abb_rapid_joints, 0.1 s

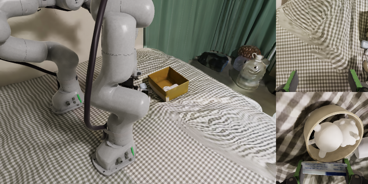R joints 27 12 17 -150 3 154 10, 269 29 23, -15 -2 -99, 52 -85 -6, 68. L joints 4 -63 5 -160 2 127 11, 355 310 414, 51 1 -86, -4 -100 -4, 87. Camera -293 -703 808, 53 58 -63, 74 -68 -1
T_ROB_R: MoveAbsJ [27.1,12.2,16.9,-150.4,2.7,154.4,10.4], vmax, fine, tool0;
T_ROB_R: g_MoveTo 67.8;
T_ROB_L: MoveAbsJ [4.2,-63.3,4.8,-160.1,1.6,126.9,10.6], vmax, fine, tool0;
T_ROB_L: g_MoveTo 87.3;

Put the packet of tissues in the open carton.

T_ROB_R: MoveAbsJ [26.9,11.4,17.1,-150.6,3.1,153.8,10.0], vmax, fine, tool0;
T_ROB_R: g_MoveTo 27.9;
